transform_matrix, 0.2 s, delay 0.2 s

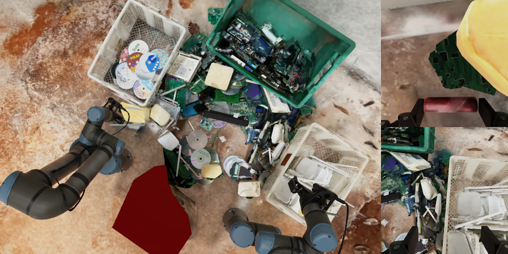R 369 -446 424, 47 1 -88, 0 -100 -1, 88. L 226 523 17, 8 -1 -100, -13 -99 0, 77. Camera 324 57 1482, 3 3 -100, 46 -89 -1
right matrix: 0.880 -0.001 0.474 0.369 -0.004 -1.000 0.005 -0.446 0.474 -0.006 -0.880 0.424; gripper: 0.088
left matrix: 0.988 -0.132 0.082 0.226 -0.132 -0.991 -0.008 0.523 0.082 -0.003 -0.997 0.017; gripper: 0.077

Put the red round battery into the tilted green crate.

left matrix: 0.988 -0.132 0.083 0.226 -0.132 -0.991 -0.008 0.523 0.083 -0.003 -0.997 0.065; gripper: 0.037
